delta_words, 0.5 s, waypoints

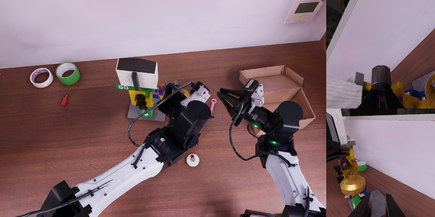R 159 624 377, -78 -2 62, 62 0 78, 15. L 10 615 393, -19 20 96, 58 81 -5, 5. Camera 919, -2 88 47, 100 2 0

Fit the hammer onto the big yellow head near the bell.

R right 0 tipaway 0 close 1 L left 10 down 7 away 1 tipleft 1 close 5
